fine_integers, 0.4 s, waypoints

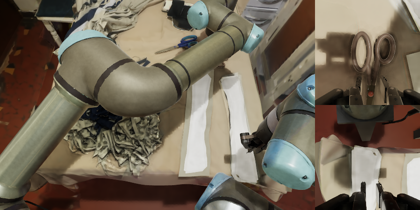R 230 -298 126, 0 0 -100, 5 100 0, 19. L 682 -247 24, 0 0 -100, -91 41 0, 33. Camera 41 -2 751, 47 -3 -88, -3 -100 2
22978,-29847,12648,815,31376,-65,1889,68183,-24669,2430,-16988,26413,10,3343

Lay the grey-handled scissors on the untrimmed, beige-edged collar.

22956,-29841,12649,819,31375,-69,1949,68193,-24721,1436,-16971,26446,-9,3291
